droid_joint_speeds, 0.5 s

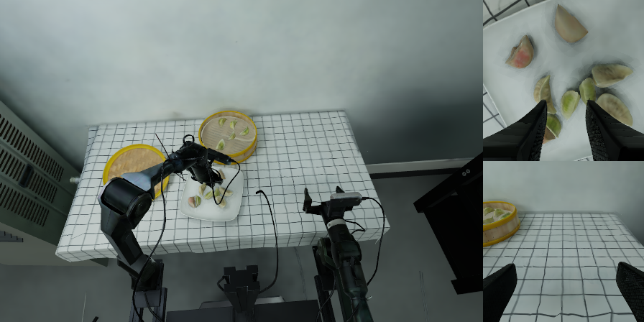R joints -3 -1 2 -1 18 1, 179 -295 158, 96 -2 -27, -2 -100 1, 99. L joints -34 102 -68 -2 54 -1, 288 96 82, 7 -4 -100, -53 -85 0, 36. Camera -176 -9 916, 55 -3 -83, -8 -100 -2

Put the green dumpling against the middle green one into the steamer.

[0.00, 0.00, 0.00, 0.00, 0.00, 0.00, 0.00, -0.02, -0.03, 0.11, 0.00, -0.05, -0.03, 0.63]
